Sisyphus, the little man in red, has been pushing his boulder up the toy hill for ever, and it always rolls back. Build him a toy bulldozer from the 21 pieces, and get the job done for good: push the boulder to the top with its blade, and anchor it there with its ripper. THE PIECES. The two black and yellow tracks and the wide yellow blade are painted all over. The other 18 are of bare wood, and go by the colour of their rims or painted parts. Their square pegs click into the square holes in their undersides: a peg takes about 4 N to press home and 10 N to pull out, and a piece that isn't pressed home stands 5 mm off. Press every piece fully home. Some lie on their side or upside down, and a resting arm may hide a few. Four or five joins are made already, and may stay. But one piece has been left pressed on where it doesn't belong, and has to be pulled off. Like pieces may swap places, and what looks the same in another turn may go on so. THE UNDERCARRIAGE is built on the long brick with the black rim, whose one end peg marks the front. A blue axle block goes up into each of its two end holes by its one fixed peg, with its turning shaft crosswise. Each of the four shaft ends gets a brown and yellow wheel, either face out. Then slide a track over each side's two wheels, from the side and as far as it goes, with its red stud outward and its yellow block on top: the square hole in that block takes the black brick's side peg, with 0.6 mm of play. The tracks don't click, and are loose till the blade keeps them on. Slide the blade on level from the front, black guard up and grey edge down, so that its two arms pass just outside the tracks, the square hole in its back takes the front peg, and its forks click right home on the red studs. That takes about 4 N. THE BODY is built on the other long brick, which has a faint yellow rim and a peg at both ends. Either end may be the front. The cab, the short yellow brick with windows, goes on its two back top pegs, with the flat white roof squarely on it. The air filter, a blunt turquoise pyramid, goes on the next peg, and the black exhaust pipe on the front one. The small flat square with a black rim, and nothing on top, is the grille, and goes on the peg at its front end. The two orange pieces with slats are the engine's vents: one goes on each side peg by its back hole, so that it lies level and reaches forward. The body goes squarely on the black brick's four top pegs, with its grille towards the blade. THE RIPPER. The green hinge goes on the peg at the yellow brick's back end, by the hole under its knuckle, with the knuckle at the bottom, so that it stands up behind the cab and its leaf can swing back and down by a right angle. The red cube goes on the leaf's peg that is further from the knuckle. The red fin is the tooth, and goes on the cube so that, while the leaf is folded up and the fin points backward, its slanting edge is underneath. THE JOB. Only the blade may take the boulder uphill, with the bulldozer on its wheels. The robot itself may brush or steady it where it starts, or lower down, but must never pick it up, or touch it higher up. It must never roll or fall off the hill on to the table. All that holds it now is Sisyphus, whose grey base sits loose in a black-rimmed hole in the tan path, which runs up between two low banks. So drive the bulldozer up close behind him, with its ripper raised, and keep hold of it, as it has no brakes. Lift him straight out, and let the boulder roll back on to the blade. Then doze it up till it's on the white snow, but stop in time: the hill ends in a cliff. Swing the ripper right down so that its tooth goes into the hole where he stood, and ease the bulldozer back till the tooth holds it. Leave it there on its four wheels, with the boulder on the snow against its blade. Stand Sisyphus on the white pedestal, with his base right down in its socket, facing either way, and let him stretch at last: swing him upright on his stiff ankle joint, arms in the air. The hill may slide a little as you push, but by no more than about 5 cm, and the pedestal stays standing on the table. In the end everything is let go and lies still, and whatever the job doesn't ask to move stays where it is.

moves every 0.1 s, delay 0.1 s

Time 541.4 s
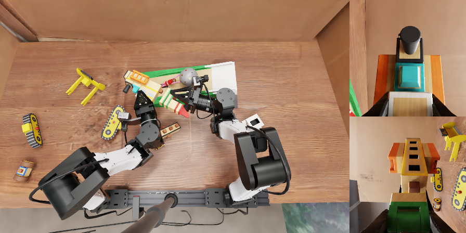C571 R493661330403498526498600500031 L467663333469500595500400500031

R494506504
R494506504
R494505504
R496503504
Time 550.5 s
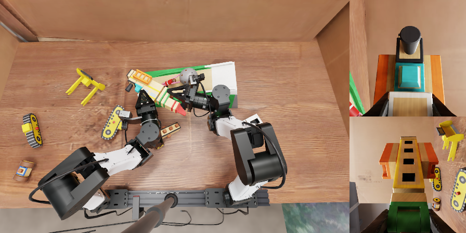C571 R490663332403500525499600497031 L469664333474500597501400500031

R493497505503504500490 L527500498500513500490
R491496506502507500490 L533499497500516500490
R489496506502509499490 L539499496500519500490
R491496505501506498490 L537499496500518501490
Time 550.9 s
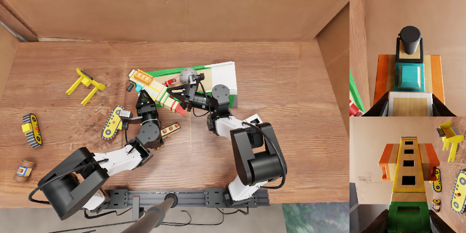C571 R490663332403500526499600497031 L469664334475500597500400500031

R493496505501503497490 L538499497501518501490
R493497506502501500490 L538499497500518502490
R492497506504500503490 L538499497500518502490
R493498505504503505490 L538499497500518502490
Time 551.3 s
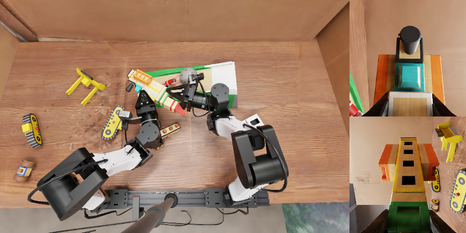C571 R490663332403501525500600498031 L469663333475500597499400500031

R493501505502506504490 L539501497500518503490
R494501505499506501490 L540501497500519502490
R494501505499506498490 L540502498500519502490
R495501504499505498490 L531503498500515501490
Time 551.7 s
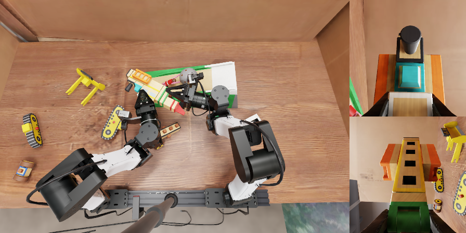C571 R489662332403498524498600499031 L468663333475500597500400500031

R496499503501505499490 L525502499500511500490
R497500503501504499490 L519502499500508500490
R497500502501504499490 L515502500500506500490
R498500502501503499490 L513502500500505500490
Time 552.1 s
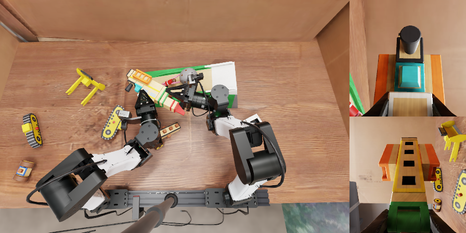C571 R489663332403499525498600498031 L469663333475500597501400500031

R498501502501503499490 L510502500500504500490
R498501501501503499490 L508502500500503500490
R499501501501503499490 L505502500500501500490
R500502500 L502502501500500500490
L500503501500499500490
R500502500 L500503501
L500503501
L500503501
R500502500 L500503501
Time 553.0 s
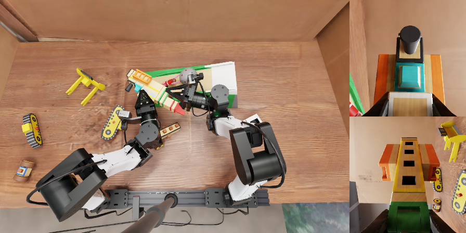C571 R489663332403499525499600498031 L469663333475500597501400500031

R500503500 L500504501
R500504500 L500504501
R500503500 L500503500
R500502500 L500503500
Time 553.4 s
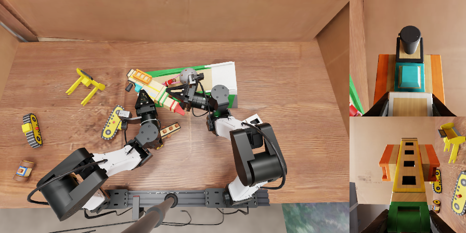C571 R489663332403499526499600499031 L469663333475500597500400500031

R500502500 L499503500
R499502500 L499502500
R499502500 L499503500
R499502500 L499502500
R499502500 L499502500
R499502500499500500514 L499503500
R499502500499500500514 L499502500
R500502500499500500512 L499502500
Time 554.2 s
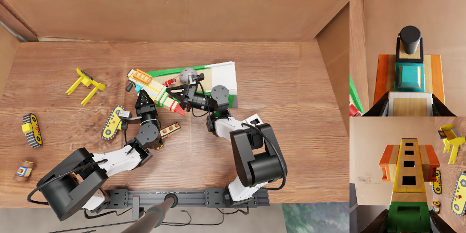C571 R489663332404500527499600499037 L469664333476500597501400500031

R504503502 L497500500
R506503503 L496499499500497500490
R506504502 L496500499500496500490
R506504502 L496500499500496500490
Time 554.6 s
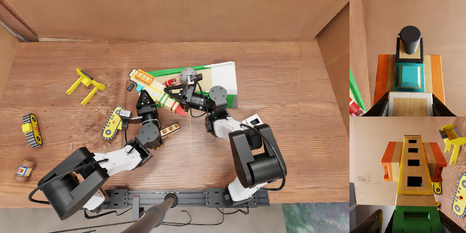C571 R488662332404499527499600500044 L470664334478500597501400500031

R506504502 L495500499500496500490
R506504502 L495499499500496500490
R506504502 L496499499500496500490
R506504502 L495499499500496500490
R505504501 L495499499500496500490
R504503500 L495499499500496500490
R504503501 L495499499500496500490
R504503501 L495499499500496500490
R504503501 L496499499500496500490
R503503501 L497499499500497500490
R504503501 L497499500
R503503501 L497499500
R503503501 L497499500
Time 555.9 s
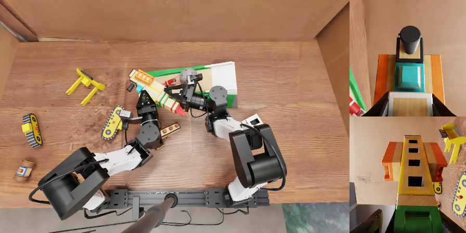C571 R488662332404499527499600500044 L470664333477500597501400500031

R503503501 L497499500
R503503501 L497499500
R503503501 L497499500
R502503501 L497499500
R501503501 L497499501
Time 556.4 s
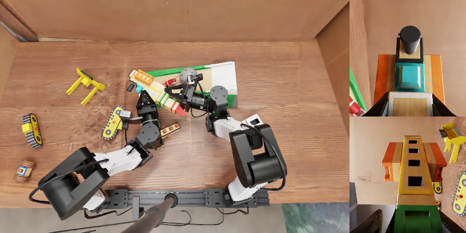C571 R488662332404499526499600499044 L470664333477500597501400500031

R501503501 L498499501
R501503501 L498499501
R503499500501500500500 L498499501
R505495498502500500500 L498499501
R509493497 L498499501
R511492495 L499498501
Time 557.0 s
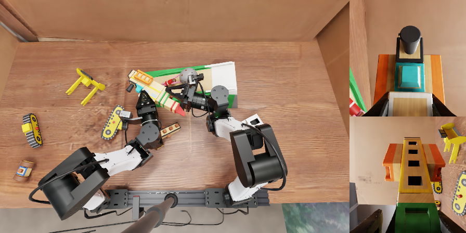C571 R490662332404499527499600499044 L469664333476500597502400500031

R514492494503500500500 L499498501
R515492493503499500500 L500498501
R517492491504499500500 L500498501
R518491490504499500500
